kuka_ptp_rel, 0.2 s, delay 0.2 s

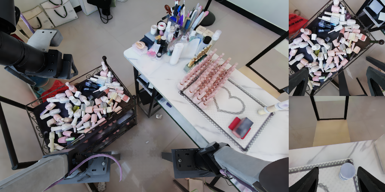R joints -59 74 47 -10 1 1, 199 -563 311, 41 -70 -59, -87 -50 -1, 51. L joints 7 74 75 -70 5 11, 275 247 347, 35 -5 -93, -10 -100 2, 78. Camera 41 5 665, 41 -4 -91, -4 -100 3

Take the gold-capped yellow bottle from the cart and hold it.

R: PTP_REL {A1 6.39, A2 -2.49, A3 0.08, A4 -3.25, A5 5.18, A6 4.03}
R: GRIP(45.4)
L: PTP_REL {A1 -1.94, A2 1.18, A3 -4.31, A4 4.55, A5 -0.17, A6 0.18}
L: GRIP(69.0)
